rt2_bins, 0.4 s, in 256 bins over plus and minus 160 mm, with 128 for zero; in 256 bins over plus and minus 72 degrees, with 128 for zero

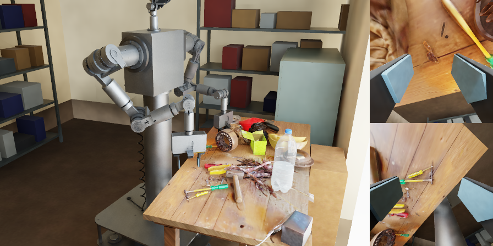R 327 -207 184, 0 0 -100, -76 -65 0, 82. L 189 494 58, 0 0 -100, -19 -98 0, 52. Base. Camera 996 -1389 879, -47 81 -34, 86 50 0

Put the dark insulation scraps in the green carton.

0 128 128 128 128 128 128 0 119 128 122 128 128 128 94 128 128 128
